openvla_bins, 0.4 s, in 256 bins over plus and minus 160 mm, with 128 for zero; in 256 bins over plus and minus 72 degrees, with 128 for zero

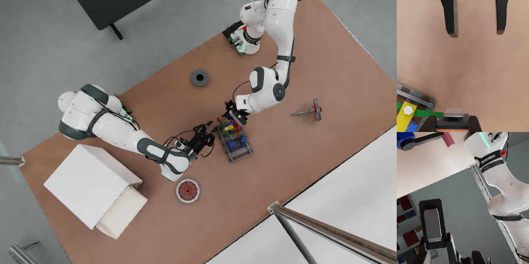R 75 -33 1167, 63 -72 30, -64 -70 -32, 39. L 159 -87 1186, -47 20 86, -67 -72 -19, 30. Camera 1466, -1 -18 -98

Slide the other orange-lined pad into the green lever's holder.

135 201 137 109 108 152 112 163 173 170 116 152 142 0
